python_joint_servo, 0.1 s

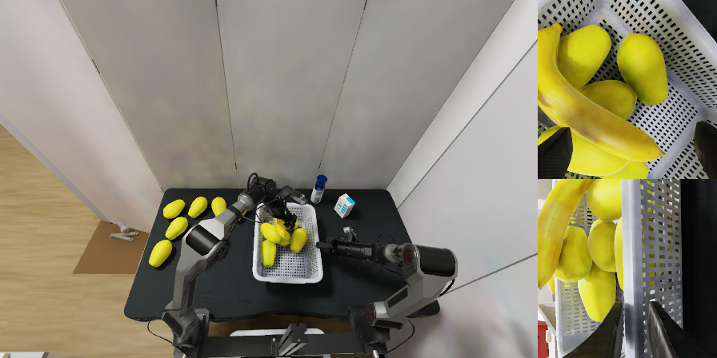R joints -8 95 -22 95 53 -79, 260 -166 104, 38 77 -52, -3 -55 -83, 14. L joints -37 117 -103 -18 69 15, 332 -21 186, -2 -36 -93, -73 -63 26, 86. Camera -125 70 977, 64 -3 -76, -2 -100 3
right.servo_j([-0.147, 1.654, -0.376, 1.659, 0.927, -1.384])
right.gripper.move(0.014)
left.servo_j([-0.649, 2.038, -1.801, -0.312, 1.206, 0.270])
left.gripper.move(0.086)

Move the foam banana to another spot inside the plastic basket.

right.servo_j([-0.148, 1.654, -0.374, 1.658, 0.918, -1.375])
right.gripper.move(0.005)
left.servo_j([-0.661, 2.062, -1.839, -0.343, 1.204, 0.290])
left.gripper.move(0.087)
